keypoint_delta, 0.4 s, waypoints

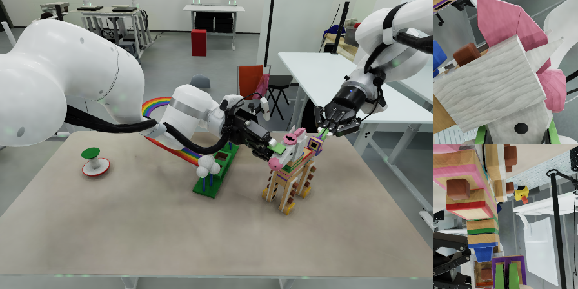R 289 362 500, -62 51 -60, 69 0 -72, 6. L 161 360 423, 70 0 -72, -29 -91 -28, 42. Camera 584, 1 61 79, 100 -2 0

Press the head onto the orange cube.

R497497498504499495496500504 L500500500512539511488465489
